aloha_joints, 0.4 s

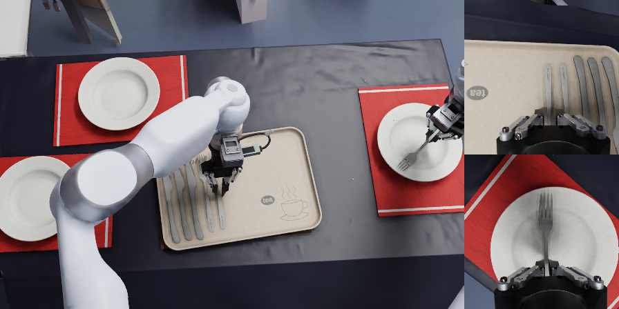R joints -131 -49 48 58 21 38 -47, 527 -502 51, -1 2 -100, 80 60 0, 7. L joints -30 -85 95 -58 -22 -41 75, 459 27 24, -34 11 -93, -5 99 14, 15. Camera 103 38 1225, 35 -4 -93, -12 -99 0
[-0.530, -1.488, 1.661, -1.010, -0.388, -0.712, 1.306, 0.17, -2.292, -0.853, 0.830, 1.010, 0.363, 0.667, -0.814, 0.08]

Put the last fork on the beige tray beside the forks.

[-0.537, -1.486, 1.659, -1.014, -0.399, -0.707, 1.314, 0.17, -2.282, -0.850, 0.830, 1.014, 0.366, 0.670, -0.822, 0.00]
